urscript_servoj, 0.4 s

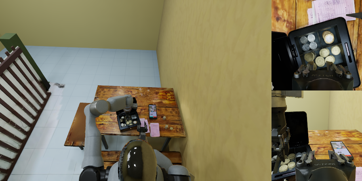R joints -58 66 -25 118 36 -21 64, 501 -56 122, 95 -1 -30, -1 -100 0, 39. L joints 140 80 -66 -68 -67 32 49, 559 82 60, 0 -1 -100, -100 -2 0, 37. Camera -117 16 1252, 66 0 -75, 3 -100 3
servoj([-1.0187, 1.1584, -0.4384, 2.0562, 0.6332, -0.3693, 1.1214]) # right
rq_move(157) # right
servoj([2.4349, 1.3997, -1.1459, -1.1934, -1.1754, 0.5509, 0.8584]) # left
rq_move(163) # left

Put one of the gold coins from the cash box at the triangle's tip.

rq_move(156) # right
servoj([2.4539, 1.4014, -1.1440, -1.1860, -1.1744, 0.5471, 0.8454]) # left
rq_move(162) # left
